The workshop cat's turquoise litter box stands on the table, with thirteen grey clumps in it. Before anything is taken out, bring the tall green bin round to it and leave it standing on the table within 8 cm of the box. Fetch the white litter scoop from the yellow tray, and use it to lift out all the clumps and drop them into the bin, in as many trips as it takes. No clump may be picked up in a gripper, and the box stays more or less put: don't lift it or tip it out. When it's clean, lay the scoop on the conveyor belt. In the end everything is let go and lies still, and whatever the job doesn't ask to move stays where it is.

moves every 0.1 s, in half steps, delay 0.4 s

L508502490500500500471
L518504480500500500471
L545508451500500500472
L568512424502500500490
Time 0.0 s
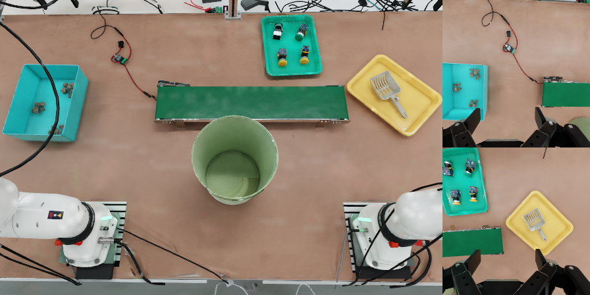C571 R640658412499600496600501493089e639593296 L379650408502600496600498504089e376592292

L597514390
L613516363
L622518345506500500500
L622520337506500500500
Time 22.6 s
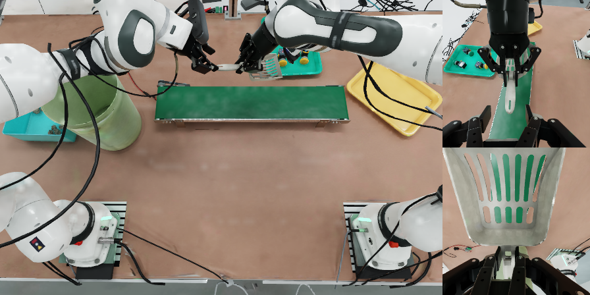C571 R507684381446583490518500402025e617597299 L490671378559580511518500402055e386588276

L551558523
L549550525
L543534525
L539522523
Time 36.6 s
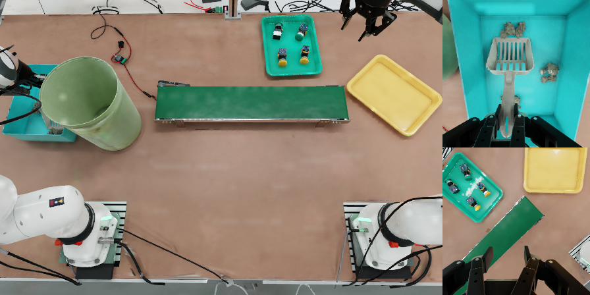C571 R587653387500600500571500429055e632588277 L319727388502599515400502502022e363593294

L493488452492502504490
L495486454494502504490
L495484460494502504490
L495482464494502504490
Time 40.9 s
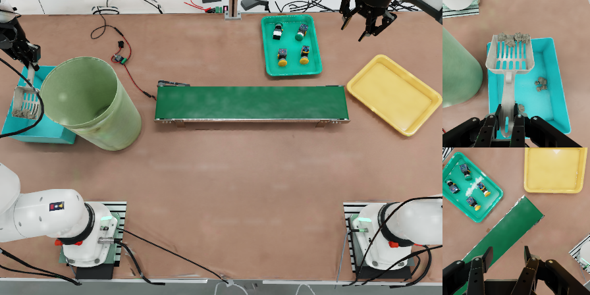C571 R587653387500600500571500429055e632588277 L325697392494595468401500516022e365598304

L623388473498558496490
L645416475500554496490
L671450476502552494490
L687476474504550492490
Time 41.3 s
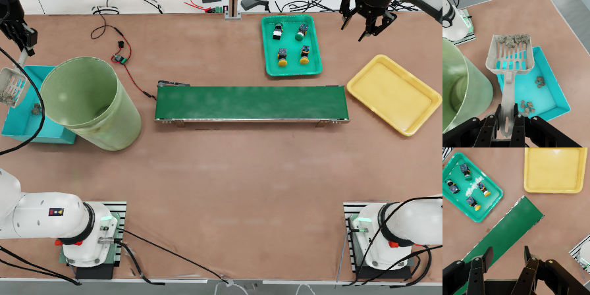C571 R587653387500600500571500429055e632588277 L337674391483592465409499541022e371595299

L693490471504548492490
L695494469504546490490
L693494469506544490490
L695492469508542488490
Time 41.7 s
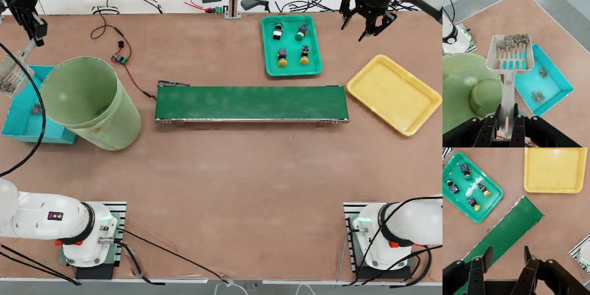C571 R587653387500600500571500429055e632588277 L359661388476593470421499561022e376591290

L681494472506538486490
L667494472506534484490
L629498479504526484490
L596498484502518484490
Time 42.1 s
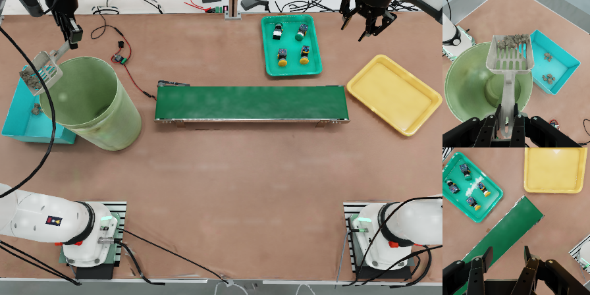C571 R587653387500600500571500429055e632588277 L390659383470593478438499579022e381589284

L562498489502512484490
L542498493500506486490
L532498495500504486490
L530498495500504486490
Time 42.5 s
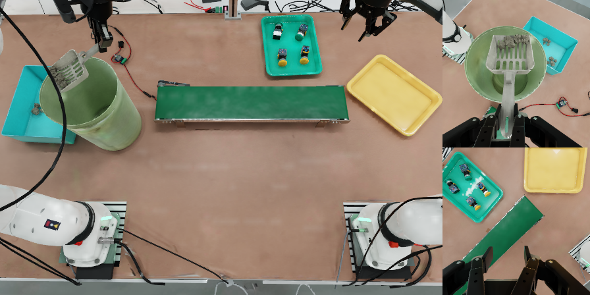C571 R587653387500600500571500429055e632588277 L409658380469594484450498587022e384589282

L530498495500504486490
L530498495500504486490
L524498497500504490490
L514498496500504494490
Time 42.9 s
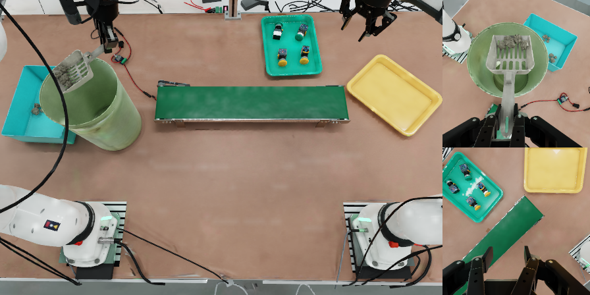C571 R587653387500600500571500429055e632588277 L410658380469594484451498587022e384589282

L506498496500506496490
hold
hold
L496504498
